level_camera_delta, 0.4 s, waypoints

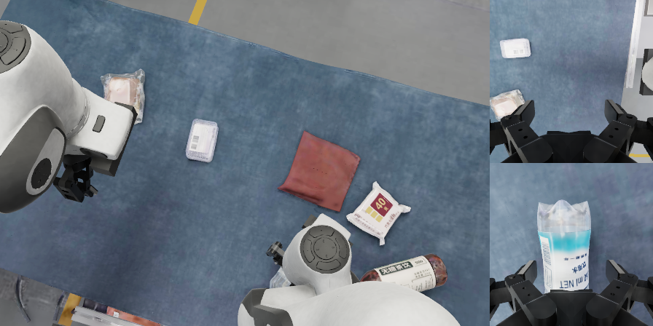R 107 980 106, -1 100 1, 80 1 -60, 85. L -226 696 245, 1 100 1, -26 1 -97, 85. Camera 1019, 0 94 33, 100 0 0

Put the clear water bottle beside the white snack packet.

R496512509499499499456
